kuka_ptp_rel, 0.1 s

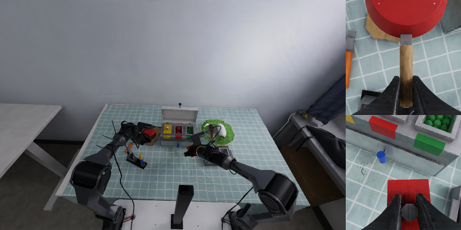R joints 39 88 -53 -31 26 40, 324 -84 142, 58 20 -79, 39 -92 6, 16. L joints -10 92 -66 -6 48 6, 364 219 135, 32 -9 -94, -24 -97 1, 13. Camera -110 38 865, 70 0 -71, 2 -100 2

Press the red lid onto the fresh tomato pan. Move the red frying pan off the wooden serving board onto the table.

R: PTP_REL {A1 0.13, A2 1.99, A3 -4.53, A4 0.57, A5 3.26, A6 0.12}
R: GRIP(1.1)
L: PTP_REL {A1 -2.45, A2 -1.70, A3 0.70, A4 1.71, A5 1.08, A6 -4.51}
L: GRIP(0.0)
